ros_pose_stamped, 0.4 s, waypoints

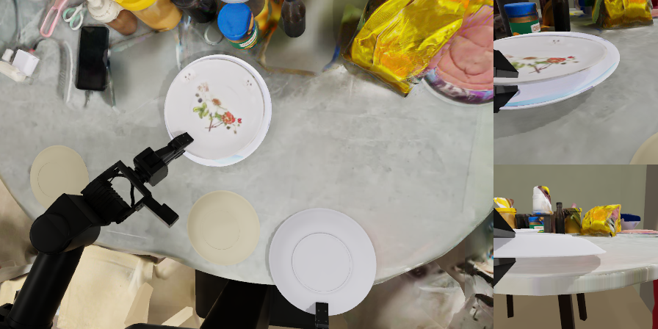R -35 -237 41, 99 -1 -17, -17 0 -99, 19. L 335 73 45, 59 -59 -55, -38 39 -84, 8. Camera 303 -205 712, -3 19 -98, -1 -98 -19
right_pose: {position: {x: -0.0354, y: -0.2372, z: 0.0408}, orientation: {x: -0.538, y: 0.544, z: -0.458, w: 0.452}}
right_gripper: {position: 0.0194}
left_pose: {position: {x: 0.3349, y: 0.0727, z: 0.0455}, orientation: {x: -0.335, y: 0.813, z: -0.439, w: 0.185}}
left_gripper: {position: 0.0083}

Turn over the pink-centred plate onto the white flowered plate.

right_pose: {position: {x: -0.0214, y: -0.2382, z: 0.0980}, orientation: {x: -0.548, y: 0.528, z: -0.470, w: 0.447}}
right_gripper: {position: 0.0000}
left_pose: {position: {x: 0.3299, y: 0.0774, z: 0.0468}, orientation: {x: -0.337, y: 0.813, z: -0.439, w: 0.182}}
left_gripper: {position: 0.0150}
